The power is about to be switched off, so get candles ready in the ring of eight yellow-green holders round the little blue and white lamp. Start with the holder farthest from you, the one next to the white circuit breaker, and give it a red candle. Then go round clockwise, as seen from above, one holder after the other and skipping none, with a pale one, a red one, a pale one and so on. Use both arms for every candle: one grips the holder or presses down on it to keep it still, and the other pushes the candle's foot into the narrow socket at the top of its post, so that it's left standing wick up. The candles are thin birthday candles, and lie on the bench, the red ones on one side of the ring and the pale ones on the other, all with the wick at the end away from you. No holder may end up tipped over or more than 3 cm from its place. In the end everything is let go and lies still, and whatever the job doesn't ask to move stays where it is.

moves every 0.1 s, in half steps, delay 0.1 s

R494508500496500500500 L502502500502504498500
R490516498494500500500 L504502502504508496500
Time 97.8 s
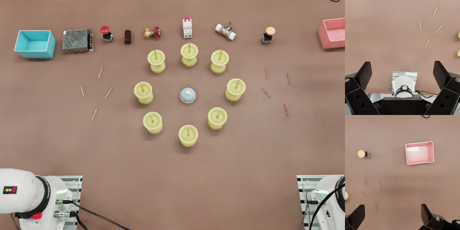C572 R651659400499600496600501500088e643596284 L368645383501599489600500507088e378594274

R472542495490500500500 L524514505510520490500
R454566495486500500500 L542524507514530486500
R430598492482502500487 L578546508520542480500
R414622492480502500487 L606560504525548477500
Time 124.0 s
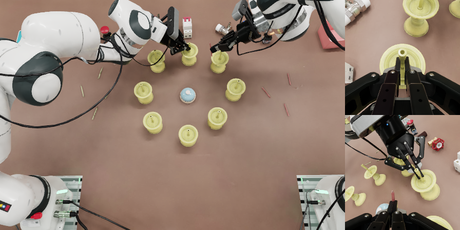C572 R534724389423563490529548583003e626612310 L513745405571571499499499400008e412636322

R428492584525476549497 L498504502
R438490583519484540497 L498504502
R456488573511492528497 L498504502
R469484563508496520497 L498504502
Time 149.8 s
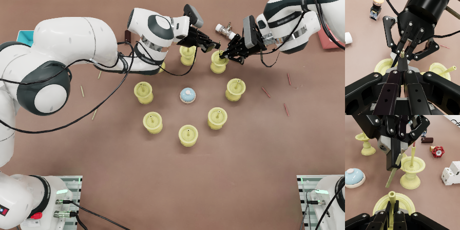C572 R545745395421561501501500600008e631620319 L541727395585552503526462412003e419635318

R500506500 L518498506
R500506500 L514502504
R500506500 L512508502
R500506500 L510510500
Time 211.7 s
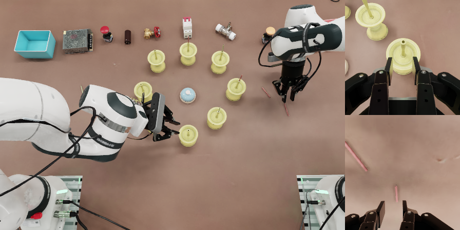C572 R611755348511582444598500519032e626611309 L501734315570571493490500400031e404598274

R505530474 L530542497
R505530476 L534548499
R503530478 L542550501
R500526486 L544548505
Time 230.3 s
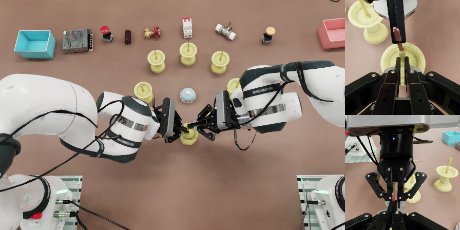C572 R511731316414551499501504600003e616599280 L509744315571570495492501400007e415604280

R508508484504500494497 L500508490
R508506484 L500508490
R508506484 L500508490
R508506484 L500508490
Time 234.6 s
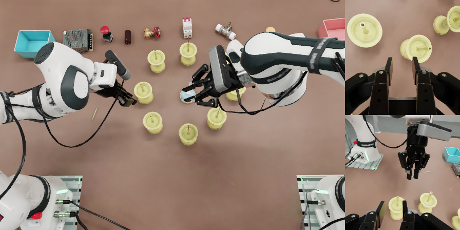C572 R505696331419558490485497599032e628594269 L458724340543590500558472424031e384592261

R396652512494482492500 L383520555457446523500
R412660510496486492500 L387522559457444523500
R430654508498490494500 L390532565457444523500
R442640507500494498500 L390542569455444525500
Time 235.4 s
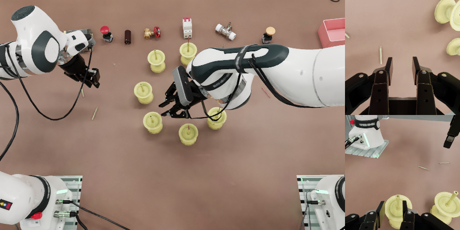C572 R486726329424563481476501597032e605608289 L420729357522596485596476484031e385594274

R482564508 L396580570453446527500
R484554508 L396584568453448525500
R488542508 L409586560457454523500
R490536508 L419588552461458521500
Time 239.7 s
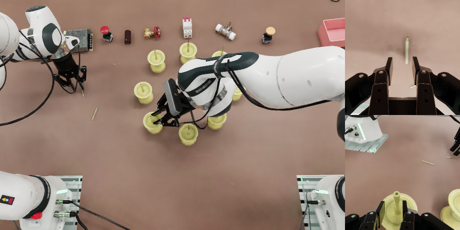C572 R478742326424561479476502597032e595618297 L394761367512590458595502530031e389613312

R478524509 L506524510504498498500
R478524509 L506524512504498498500
R478524509 L506524512504496498500
R482522508 L506524508
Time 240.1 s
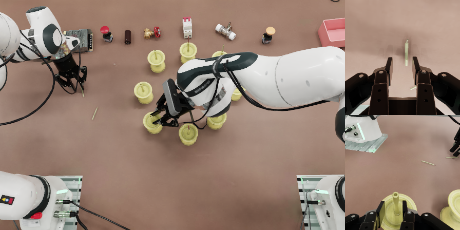C572 R477743326424561480476501597032e594619297 L394762367512590458595501531031e389614313

R486518506 L504518506
R494510504 L502512504
R498502506 L502506504
R502496504 L502502506
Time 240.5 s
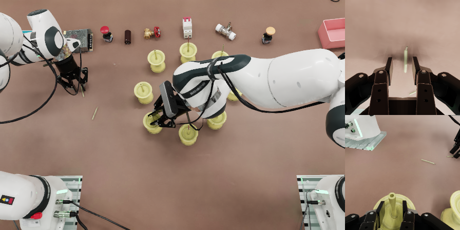C572 R475746327424562480476501597032e592622298 L395765367513590459595501532031e390615314

R504492502 L502504506
R504492498 L502504506
R504494496 L504504506
R504494496 L504504506
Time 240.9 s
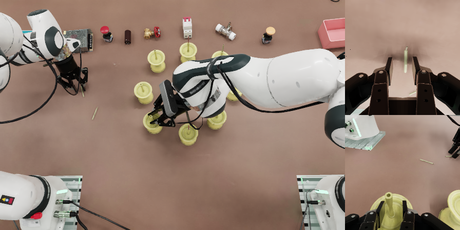C572 R474746328424562481476500597032e591622298 L395765367513590459595501532031e390615314

R504494496 L502504506
R506494496 L502504506
R506494496 L502504506
R506494496 L502504506
R506494496 L502504506
R506496496 L502504504
R506498496 L502504504
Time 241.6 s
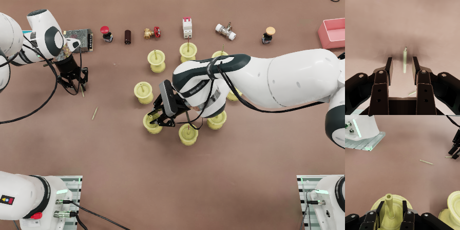C572 R474745328424562481476500597032e592622298 L395765367513590459595501532031e390615314

R506500496 L500504504
R502500496 L500504504
L500504502
hold
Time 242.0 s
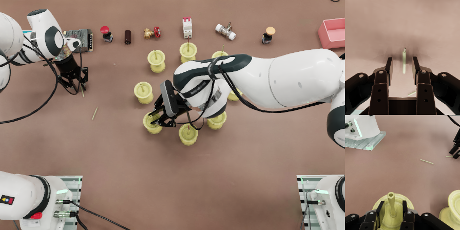C572 R475745327424562481476500597032e592622297 L395765368513591460595500532031e390615314

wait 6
L500502500
L500500500
R500500502500500500468 L500500500500500500468
R500500502500500500468 L500500500500500500468
R500500502500500500468 L500500500500500500469
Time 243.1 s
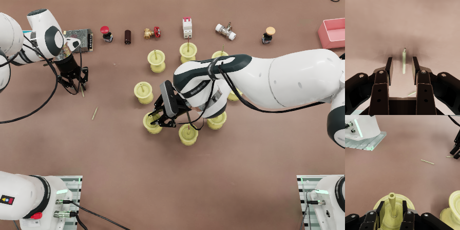C572 R475745327424562481475500597024e592622297 L395765368513591460595500532022e390615314

R500500502500500500483 L500502496500502500486
R500500502500500500491 L500500494
R500500502500500500491 L500500494
R500500502500500500491 L500500494
L500500494
L500500494
L500500494
L500500494
R500502500 L502490492
R500504500 L504478492
R500506500 L516458486504508492497
R500508500 L528438481510516484497
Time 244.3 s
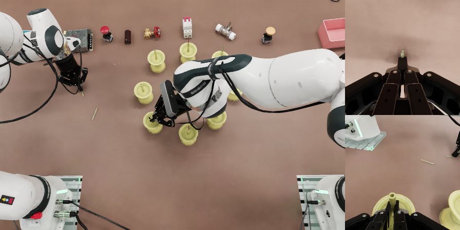C572 R475745327424562481475500597008e592622297 L395765369513591460595500531003e390615314

R500508500 L551416469519530468497
R498508500 L563398455527538459497
R498508500 L573392442533544451497
R498508500 L574392432535546449497
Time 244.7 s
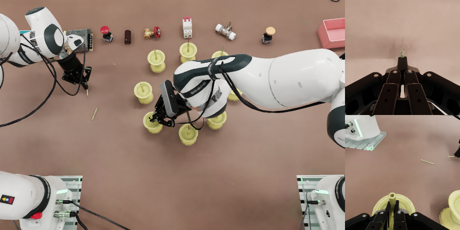C572 R475745327424562481476500597008e592622297 L404759368522591465597482515003e389611309

R498508500 L576398426537546449497
R498508500 L576408426537548449497
R498508500 L578416426537548449497
R498508500 L580422428537548451497
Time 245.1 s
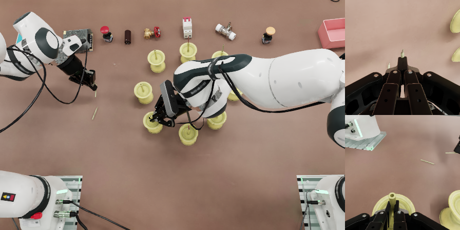C572 R475745327424562481476500597008e592622297 L418748361541587473588455486003e386602297

R498508500 L582426430537550451497
R498508500 L584428428537550449497
R498508500 L586428428535550449497
R498508500 L586428428535550447497
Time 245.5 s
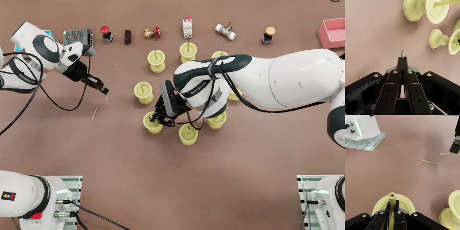C572 R475745327424562481476500597008e592622297 L433741354557579477565439455003e386599290

R498508500 L586430428533552447497
R500508500 L586432428535552447497
R500508500 L588436430535550447497
R500508500 L590440430535550447497
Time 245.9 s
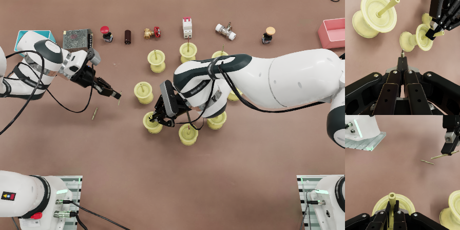C572 R475745327424562481476500597008e592622297 L447734346571565473532436430003e387598288

R500508500 L588446430533550447497
R502508500 L588454432531550449497
R502508500 L581464440529546453497
R504508500 L577472450525544455497
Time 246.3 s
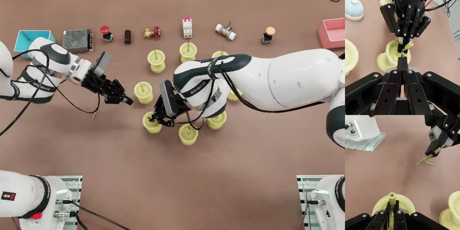C572 R475745327423561481476500597008e592622298 L461727337578551464496447415003e388599289

R504508500 L567478462521536464497
R504508500 L559484467515528470497
R504508500 L545490475508518480497
R504508500 L533494479502512488497
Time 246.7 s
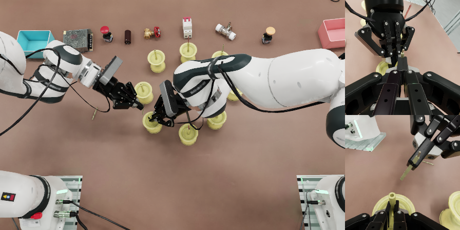C572 R475745327423561481476500597008e592622298 L470727332580542456473460412003e390601294

R504508500 L518490482500506494497
R504508500 L510486486
R504508500 L504482488
R504508500 L502482488
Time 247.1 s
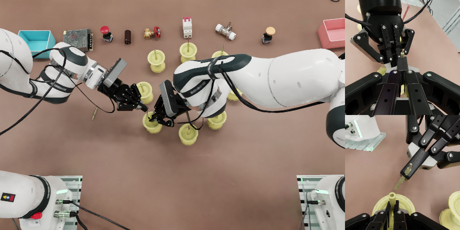C572 R475745327423561481476500597008e592622298 L473728331580540455470462413003e391603297

R504508500 L502482488
R504508500 L502482488
R504508500 L500484492
R504508500 L498486494
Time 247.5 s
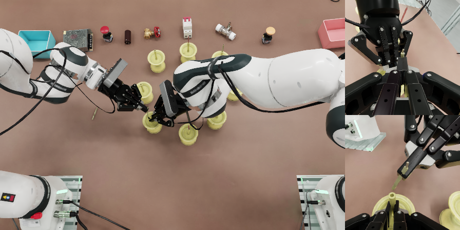C572 R475745327423561481476500597008e592622298 L474727330580539454468462413003e392603297

R504508500 L496490496
R504508500 L496494496
R504508500 L494498496
R504508500 L494500494
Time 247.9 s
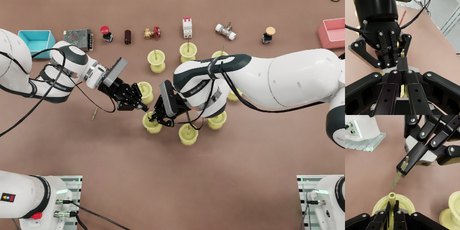C572 R475745327423561481476500597008e592622298 L474725330580539454468463413003e391602296

R504508500 L494502494
R504508500 L496502496
R504508500
R504508500
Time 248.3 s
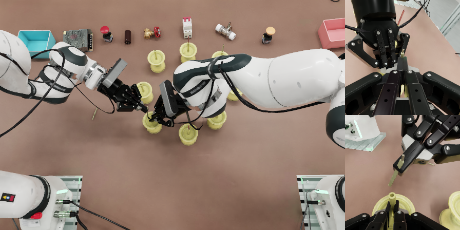C572 R474745327423561481476500597008e592622298 L474725329580539454468462413003e391602295

R504508500
R504508500
R504508500
R504508500
R504508500 L506500502
R504508500 L512498502
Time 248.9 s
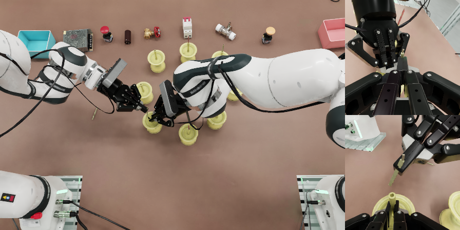C572 R474745327423561481476500597008e592622298 L473726329580539454468462413003e391602295

R504508500 L514500504
R504508500 L516502506
R504508500 L514502508
R504508500 L512504510
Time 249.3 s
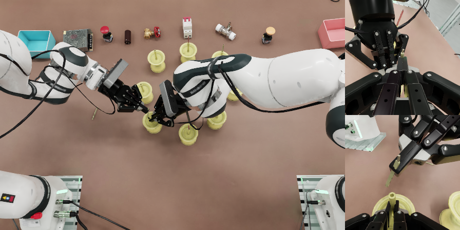C572 R474745327423561481476500597008e592622298 L474725328579539453468462413003e392602295

R504508500 L510504512
R504508500 L510504512
R504508500 L508504512
R504508500 L508504512
R504508500 L508504510
R504508500 L506506508
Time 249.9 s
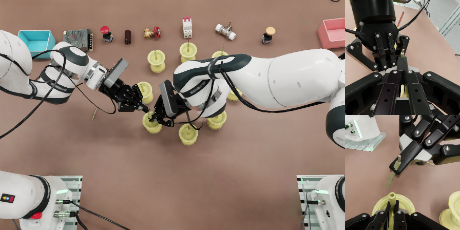C572 R474745327423561481476500597008e592622298 L475725329580539454468462413003e392602295

R504508500 L506506504
R504508500 L504506502
R504508500 L504506500
R504508500 L502506500
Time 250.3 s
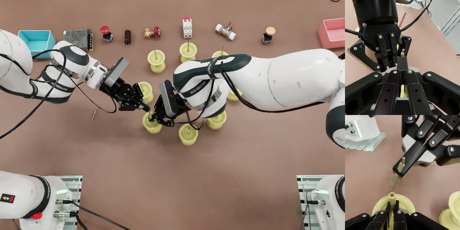C572 R474745327423561481476500597008e592622298 L475725330580540454468462413003e392602295

R504508500 L502506500
R504508500 L500504502
R504508500
R504508500
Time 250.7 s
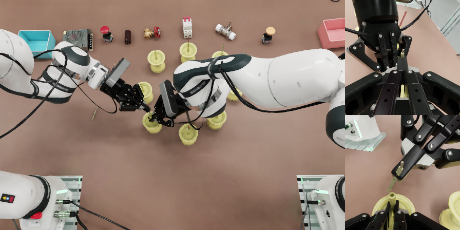C572 R474745327423561481476500597008e592622298 L476726330579539454468462413003e392602296

R504508500
R504508500
R504508500 L498500500
R504508500 L498502500
R504508500 L498506500
R504508500 L498508500
R504508500 L498510500
R504508500 L498510500
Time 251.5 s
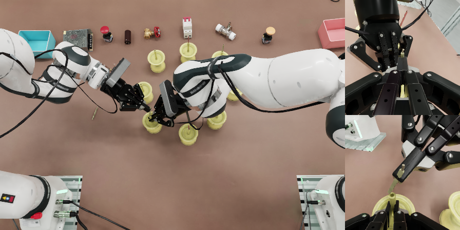C572 R474745327423561481476500597008e592622298 L476726330579539454469462413003e392603296

R504508500 L498510502
R504508500 L498508502
R504508500 L498508504
R504508500 L498508504
R504508500 L498510504
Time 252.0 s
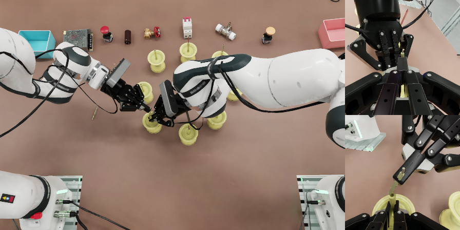C572 R474745327423561481476500597008e592622298 L476727330579539454469461413003e392603297

R504508500 L498510504
R504508500 L498510506
R504508500 L498510506
R504508500 L498510506
R504508500 L498510504
R504508500 L498508502
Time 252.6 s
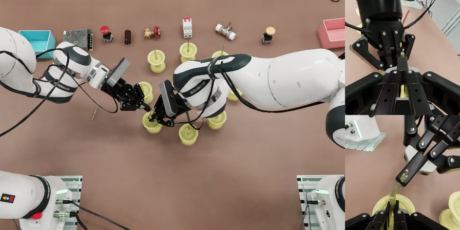C572 R474745327423561481476500597008e592622298 L476727330580539454469461413003e392603297

R504508500 L498506502
R504508500 L498506502
R504508500 L498506502
R504508500 L498504502
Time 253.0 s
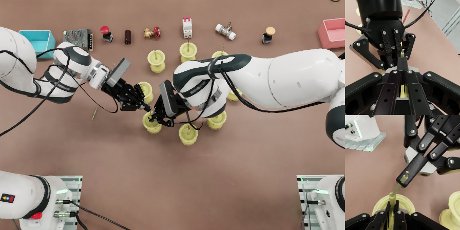C572 R474745327423561481476500597008e592622298 L476728331580539454469462413003e393604298

R504508500 L498504502
R504508500 L498504502
R504508500 L498504502
R504508500
R504508500
R504508500
R504508500
R504508500
R504508500 L498502500508500496497
R504508500 L496504498518500492497
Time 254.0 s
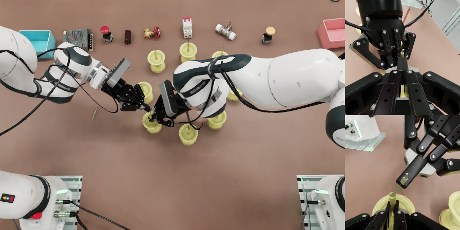C572 R474745327423561481476500597008e592622298 L476728331580539454468462413003e393604298

R504508500 L496506494526500489497
R504508500 L494506494532496489497
R504508500 L494506492536494489497
R504508498 L494508490538492491497
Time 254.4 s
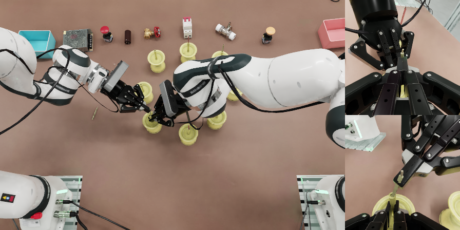C572 R474745327423561481476500597008e592622298 L476729330582537456463475411003e392604298

R504508498 L494508490540492493497
R504508498 L494508490542492495497
R504508498 L496506492530494499497
R504508498 L496508496520494502497
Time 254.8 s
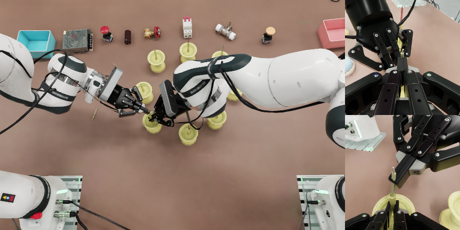C572 R474745327423561481476500597008e592622298 L475729329585537463463494407003e392602295

R504508498 L498508498512494506497
R504508498 L498508498508494506497
R504508498 L498508498506494506497
R504508498 L498506500506494506497
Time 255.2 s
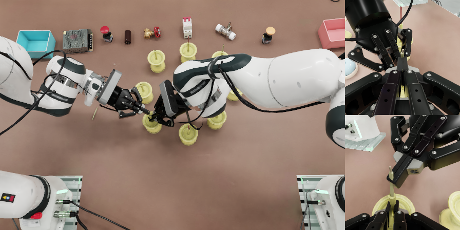C572 R474745327423561481476500597008e592622298 L475729328586538465463498407003e392602294

R504508498 L498506500506494508497
R504508498 L498506500506494508497
R504508498 L498506500506494508497
R504508498 L498506500506494506497
R504508498 L498506500506494506497
R504508498 L498506500504494506497
R504508498 L496506500504494506497
R504508498 L496506500504494506497
R504508498 L496506500504494506497
R502504498 L498504500504494506497
R500502500 L500502500504494506497
R500502500500498498524 L500502500504494506529
R500502498500498498524 L500502500504494506529
R500502498500498498524 L500502500504494508528
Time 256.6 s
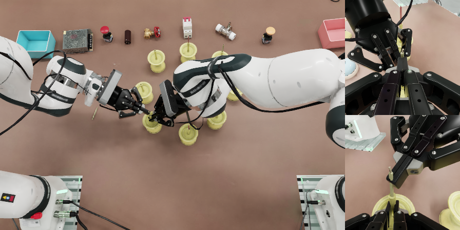C572 R475745327423561481476500597012e592622298 L475730329585539466463499407009e392602294

R498498500500498498515 L502492492502496504516
R496484504 L502488488
R496480504 L500486486
R500482502 L498486488
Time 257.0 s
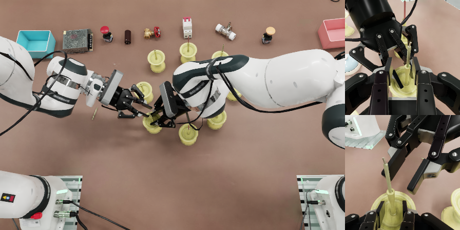C572 R474747327424562480475501597032e591623298 L475731330585541468465499406031e392601294

R502486498 L498486492
R504488496 L498488494
R506490496 L498492498
R506490496
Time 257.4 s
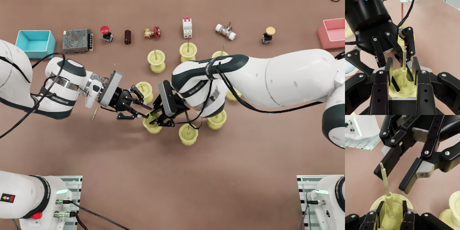C572 R474747328424562480475500597032e591623298 L475730328585542468465500406031e392600291

R506492496
R510484496 L496502504
R514478496 L492502506
R524450501 L478500511
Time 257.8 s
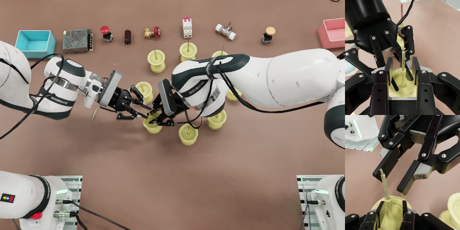C572 R473745328424562480475501597032e591623298 L475729328585542468465500406031e392600290

R534424505 L466498517
R554390513500504498500 L447494527
R574362518498506494500 L433490530
R597352524492512486500 L421486546498500500500
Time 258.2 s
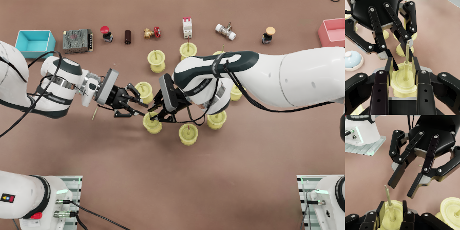C572 R476734329425563481476500597032e597615294 L471730331585543470467500406031e391600290

R615350525488518480500 L413486562498496502500
R631364527485524472500 L416490576500488508500
R643382527483528466500 L422494586500482514500
R651406532481532462500 L440502585502478518500
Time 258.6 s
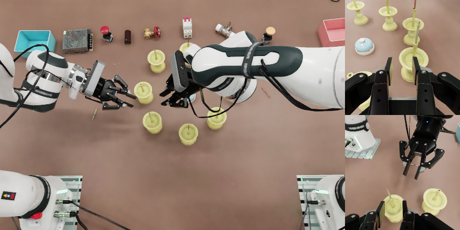C572 R491711335431571486487507599032e611602283 L460729341586545477474500403031e387599290

R653424536479536457500 L452512583503474522500
R655446540477538455500 L468518573503474522500
R655460544477538453500 L482520570502474520500
R653478546477538453500 L501522558502478518500
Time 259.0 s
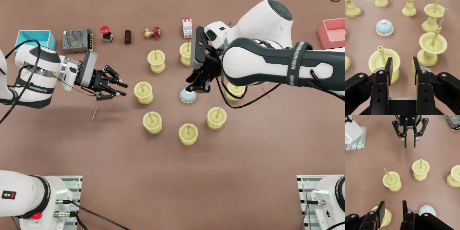C572 R513698342448585490509517598032e626595274 L452730352583555490488499401031e386598288

R651490548477540453500 L513526550502480516500
R647504549477540451500 L523526539502488510500
R641512551477540451500 L527528529500492506500
R635524553477540451500 L523526523
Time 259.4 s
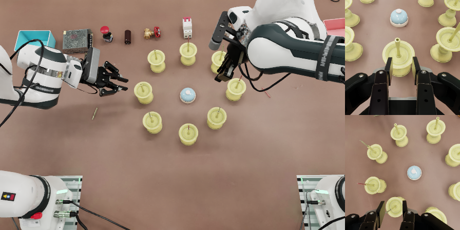C572 R537697348470595490536521591032e632594271 L453732358579561499499500400031e388598287

R631534555475540451500 L518526520
R625554557475540451500 L514526520
R619572561475538451500 L510524518
R611596561475536451500 L510522518
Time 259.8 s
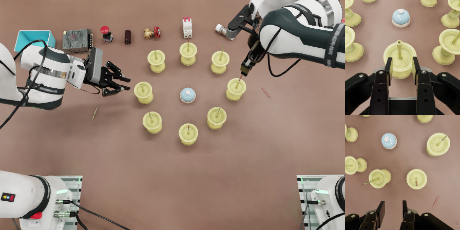C572 R560700354492599485560517578032e632594274 L455733359579562500500500400031e389598287

R607610559475536453500 L510522518
R597628554475534455500 L510520518
R591640550477530459500 L508520516
R577652544479526465500 L506516510
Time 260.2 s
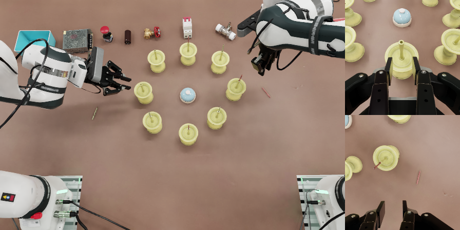C572 R577713360510597476576508564032e627597283 L455734359579562500500500400031e389599288

R567660536481520470500 L502510506
R547656529486512482500
R531650527492506490500 L496496500
R515626522 L494494498
